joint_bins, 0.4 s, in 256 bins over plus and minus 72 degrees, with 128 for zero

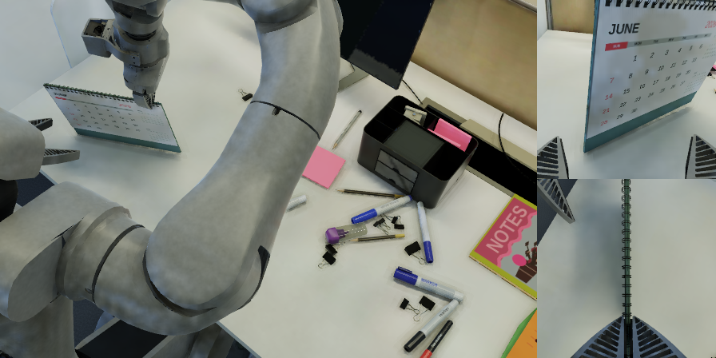R joints 40 0 -108 -96 76 -57 22, 415 177 199, 13 21 -97, 95 26 18, 4. L joints 139 41 -25 -108 -46 -13 -29, 327 361 68, 82 -39 -41, -37 -92 14, 118. Camera -159 -395 1074, 50 27 -82, 48 -88 1

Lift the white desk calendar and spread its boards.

129 128 127 127 129 130 127 0 125 127 131 131 130 126 128 255
